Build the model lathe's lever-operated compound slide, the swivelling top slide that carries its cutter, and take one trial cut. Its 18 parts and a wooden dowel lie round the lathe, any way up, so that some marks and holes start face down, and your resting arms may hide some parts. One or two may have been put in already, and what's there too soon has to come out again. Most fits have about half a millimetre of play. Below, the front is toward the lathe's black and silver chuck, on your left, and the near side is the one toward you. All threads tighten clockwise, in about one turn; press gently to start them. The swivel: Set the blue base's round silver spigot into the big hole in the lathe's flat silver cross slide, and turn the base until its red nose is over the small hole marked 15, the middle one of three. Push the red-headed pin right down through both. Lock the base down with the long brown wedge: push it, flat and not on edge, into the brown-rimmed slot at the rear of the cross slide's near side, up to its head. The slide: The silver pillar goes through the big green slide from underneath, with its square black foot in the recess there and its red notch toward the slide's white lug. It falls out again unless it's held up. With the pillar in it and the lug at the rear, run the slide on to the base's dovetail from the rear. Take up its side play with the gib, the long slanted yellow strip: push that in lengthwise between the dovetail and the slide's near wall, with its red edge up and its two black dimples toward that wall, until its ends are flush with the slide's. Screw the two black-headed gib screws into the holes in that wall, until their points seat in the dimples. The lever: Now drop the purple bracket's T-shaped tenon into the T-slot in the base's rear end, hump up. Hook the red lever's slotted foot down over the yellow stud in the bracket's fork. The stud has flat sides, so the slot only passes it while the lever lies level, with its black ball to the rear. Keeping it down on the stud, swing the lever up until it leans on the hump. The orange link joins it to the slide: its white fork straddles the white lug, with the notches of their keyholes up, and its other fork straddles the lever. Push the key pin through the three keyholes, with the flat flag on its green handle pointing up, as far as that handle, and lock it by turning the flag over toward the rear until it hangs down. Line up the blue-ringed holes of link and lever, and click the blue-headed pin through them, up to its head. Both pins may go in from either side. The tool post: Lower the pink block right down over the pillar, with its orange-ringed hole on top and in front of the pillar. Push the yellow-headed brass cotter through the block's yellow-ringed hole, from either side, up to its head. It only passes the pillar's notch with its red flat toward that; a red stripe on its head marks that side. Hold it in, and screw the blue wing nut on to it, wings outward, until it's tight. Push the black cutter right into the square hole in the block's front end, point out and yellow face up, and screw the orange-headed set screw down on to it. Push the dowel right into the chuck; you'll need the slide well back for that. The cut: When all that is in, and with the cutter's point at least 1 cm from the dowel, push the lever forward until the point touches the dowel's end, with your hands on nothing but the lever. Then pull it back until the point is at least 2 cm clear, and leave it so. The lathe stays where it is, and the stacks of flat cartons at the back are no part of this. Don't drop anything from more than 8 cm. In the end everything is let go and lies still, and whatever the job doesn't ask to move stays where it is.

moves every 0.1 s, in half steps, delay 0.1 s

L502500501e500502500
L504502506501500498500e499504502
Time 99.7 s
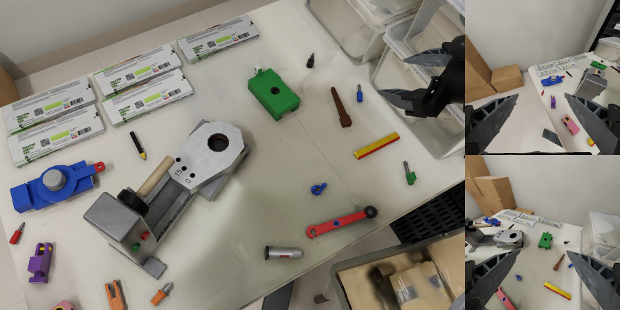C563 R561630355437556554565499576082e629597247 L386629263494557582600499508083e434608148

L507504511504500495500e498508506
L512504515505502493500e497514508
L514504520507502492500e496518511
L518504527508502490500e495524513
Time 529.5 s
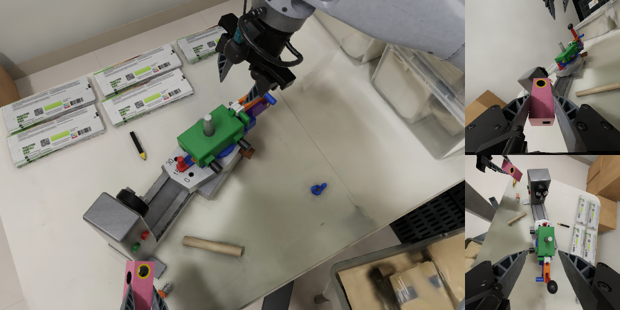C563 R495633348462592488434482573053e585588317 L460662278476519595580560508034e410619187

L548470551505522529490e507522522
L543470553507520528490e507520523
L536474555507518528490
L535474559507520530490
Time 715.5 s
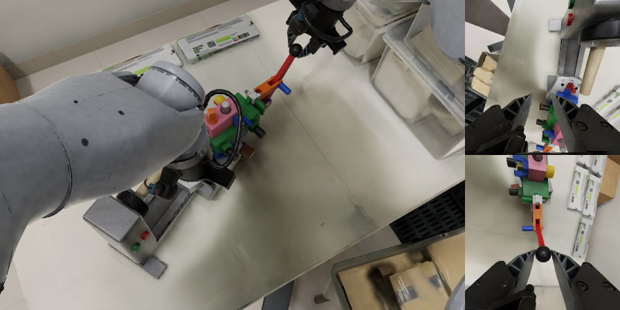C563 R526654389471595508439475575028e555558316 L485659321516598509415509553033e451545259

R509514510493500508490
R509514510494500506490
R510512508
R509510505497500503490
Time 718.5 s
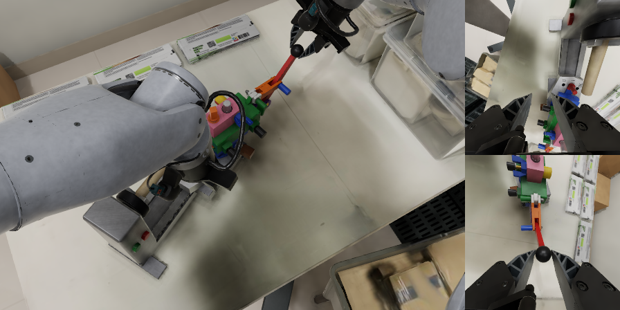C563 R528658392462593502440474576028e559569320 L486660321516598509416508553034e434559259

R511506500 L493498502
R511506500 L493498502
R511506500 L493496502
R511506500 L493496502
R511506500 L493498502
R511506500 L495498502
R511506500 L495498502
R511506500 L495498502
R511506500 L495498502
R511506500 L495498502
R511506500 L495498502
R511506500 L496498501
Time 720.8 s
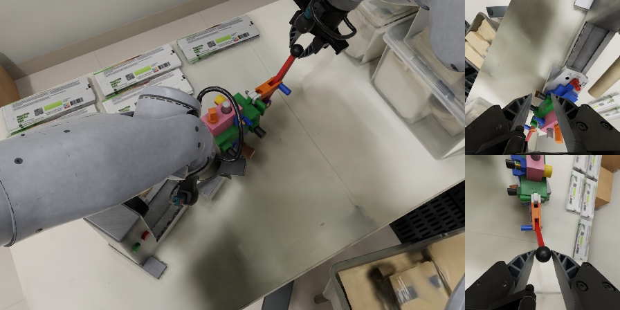C563 R527656391466594506440474576028e558563318 L491661328523593528405516526034e433560259

L526514516509470486500
L526512516511470487500
L526514516511470487500
L529514514510470484500
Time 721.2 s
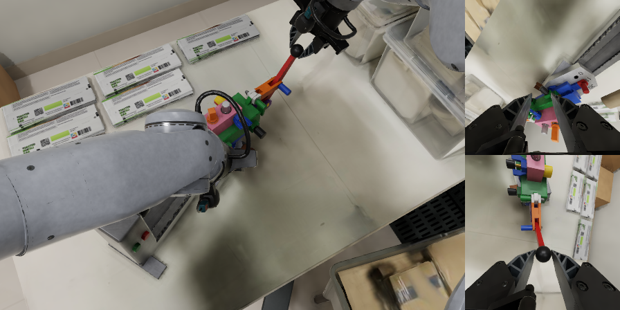C563 R527656391466594506440474576028e558563318 L495663333523588542403524504034e432565260

L531514515510470484500
L533516514509472486500
L534516512509472486500
L534516512511472487500
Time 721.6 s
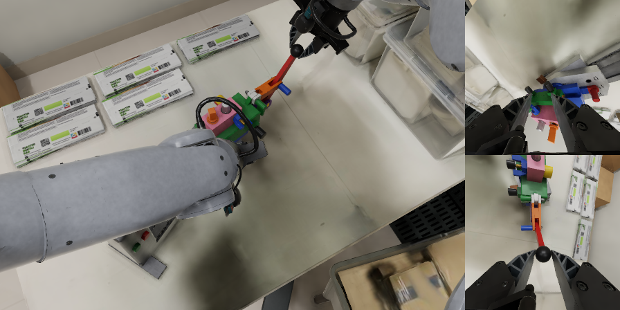C563 R527656390466594505440474576028e558563318 L498665338521581555408535484034e432571263

L536516513511472487500
L537518511509472486500
L535516514510472484500
L535516514510472484500
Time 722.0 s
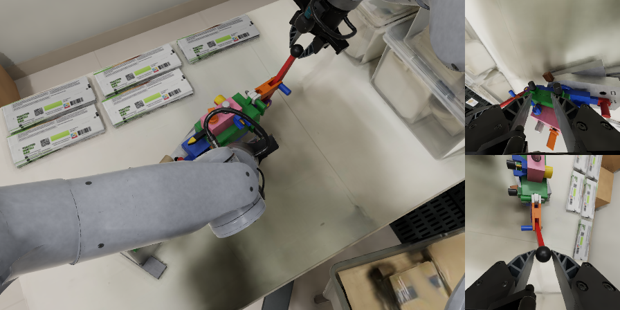C563 R527656390466594505440474576028e558563318 L503667342515574566417546467034e436579266

L533516514509470486500
L533516514509472486500
L534514512508476488500
L527512507507484492500
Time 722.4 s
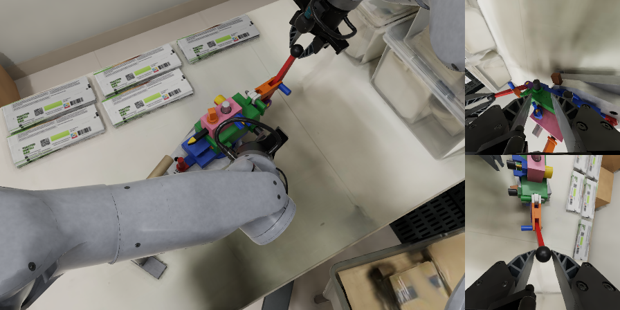C563 R527656390466594505440474576027e558563318 L506669346506567574431557454034e441587270

L523510506505490493500
L519508507504492495500
L519506507503494497500
L520506505503494497500
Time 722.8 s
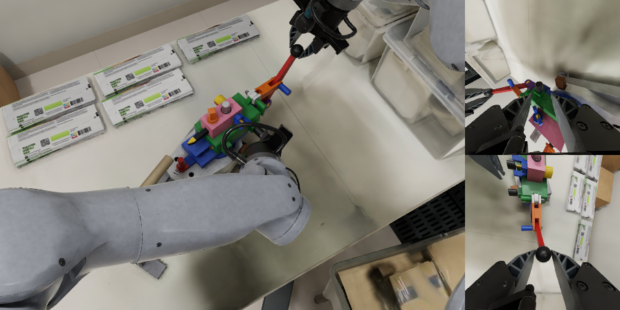C563 R527656390466594505440474576027e558563318 L508671348501564577438561450034e445593271

L517504506504494495500e512526502
L518504504501496496500e510528501
L513508505501494496500
L511504504
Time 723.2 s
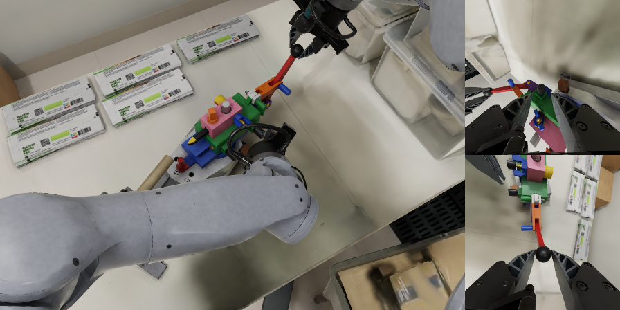C563 R527656390466594505440474576027e558563318 L509672350499563578442563448034e447596272

L515502499
L513498498
L513498498
L513498498
L511498498
L511498498
L511498500
L511498500
L511498498
L511498498
L511498500
L511498500
L511498498
L511502500506500496500
L509506503509500493500
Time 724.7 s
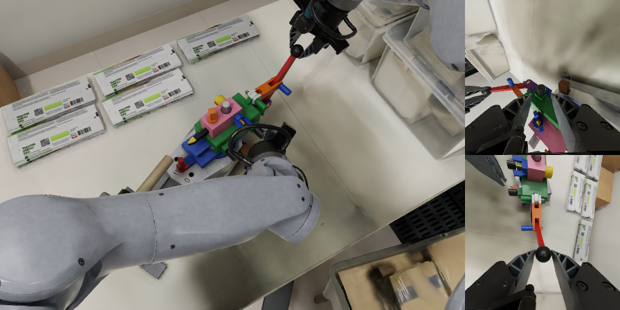C563 R527656390466594505440474576027e558563318 L510672350498562579444565448034e447598272

L506512500509500493500
L497510503509496493500
L497508501506498496500
L497510503506498496500e491534488
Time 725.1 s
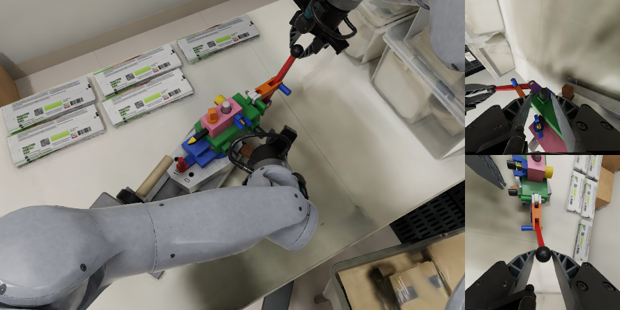C563 R527656390466594505440474576027e558563318 L512673351501556583447571453034e447603270

L496508505508496494500e491542484
L496514499504496495500
L498506499
hold
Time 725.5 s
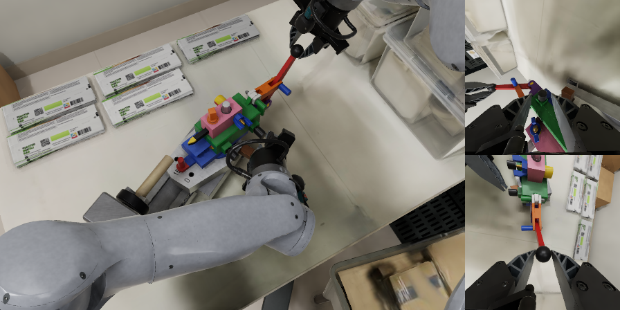C563 R527656390466594505440474576027e558563318 L512675351502553585450574455034e446609268

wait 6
L501504504
L499506508
L503508510
L506506508
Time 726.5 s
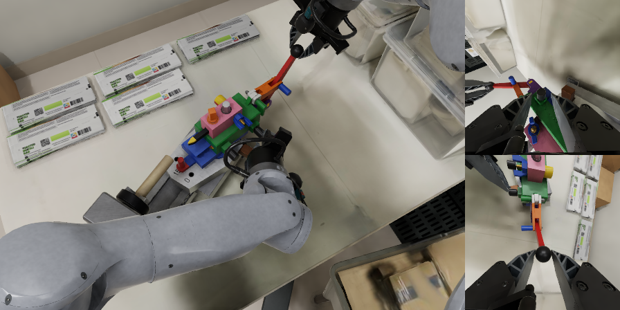C563 R527656390466594505440474576027e558563318 L510675353501552585450574455034e446610268

L509504503
L514502503e505520493
L515504505e505524493
L508508501
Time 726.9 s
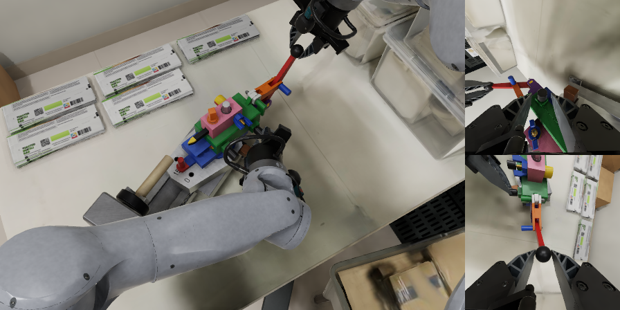C563 R527656390466594505440474576027e558563318 L510676355501552586450574456034e446612268

L503506503
L504506506
L506504506
L510502501498500499466e504516495
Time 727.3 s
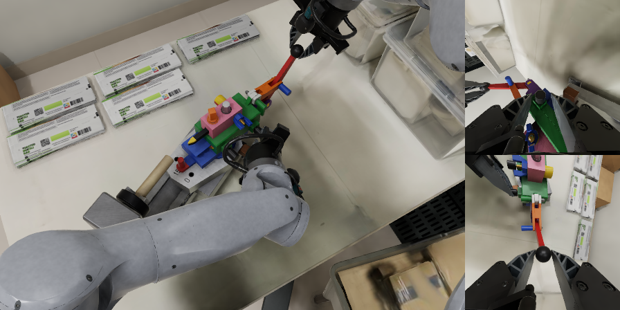C563 R527656390466594505440474576027e558563318 L509677356500552585450574455034e446614267

L513500498498502499466e504514495
L512502496499502497480
L510502497498502499484
L510502495498502499484
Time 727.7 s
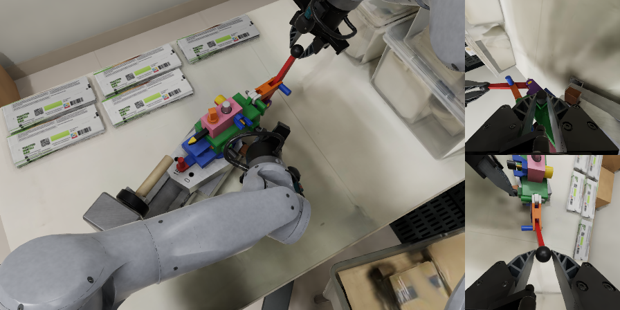C563 R527656390466594505440474576027e558563318 L510677357500552585450574455016e446616266

L510502495498502499485
L510502497
L510502497
L510502495
L510502495
L510502497
L510502497
L510502495
L510502495
L510502497
L510502497
L510502495
L510502495
L510502497
L510502497505502493490
L510502495511502487490
L508502494514502484490
L508502494512502483490
L510502495513502481490
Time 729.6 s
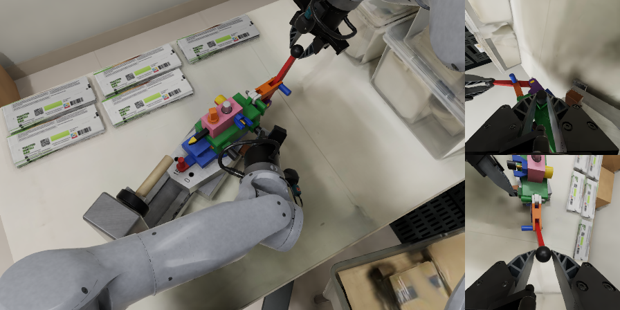C563 R527656390466594505440474576027e558563318 L510677357504545589457582461016e444621262

L510502495515502482490e495560454
L508502494515502482490e498562451
L508502494514502479490
L510502495515502480490
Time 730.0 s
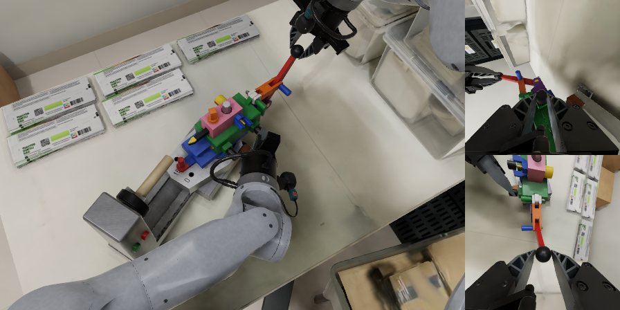C563 R527656390466594505440475576027e558563318 L510677357510533594468590471016e443631254

L510502495518502479490
L508502494511502487490
L508502494
L510502497
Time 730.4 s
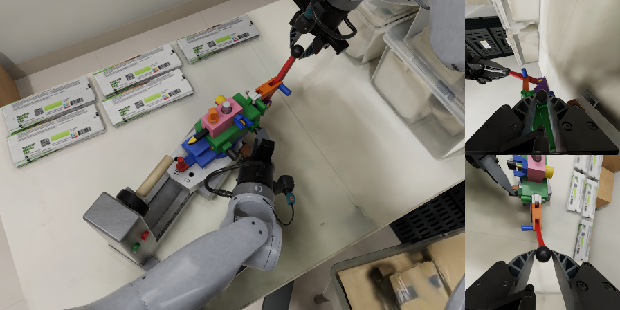C563 R527656390466594505440475576027e558563318 L510677357513523597477595481016e444638248

L510502497
L510500497
L510500497
L510500497e505508493
L510500497e505508493
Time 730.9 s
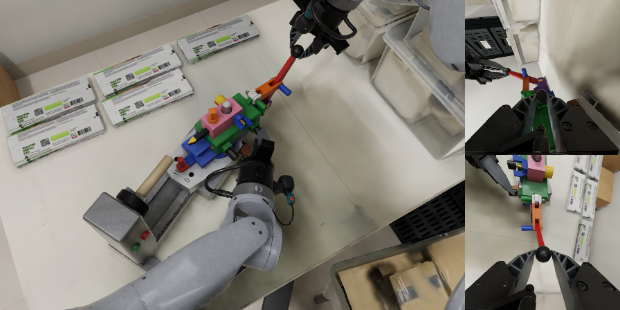C563 R527656390466594505440475576027e558563318 L510677357513522597477595481016e444638248

L510502497
L510500497
L510500497
L510500497
L510500497
L507500498498502499514
L503500499498502499514
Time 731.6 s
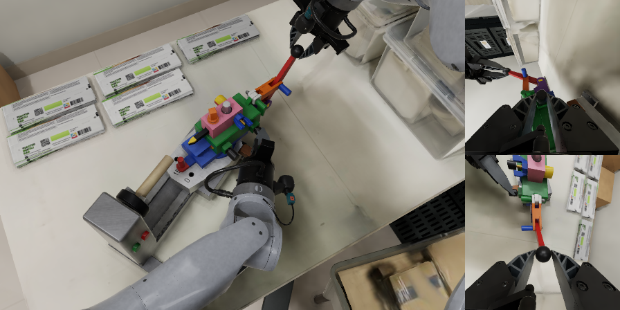C563 R527656390466594505440475576027e558563318 L510677357513523597477595481017e444639247

L503500499501502498511
L496502501
L501502485
L508500471
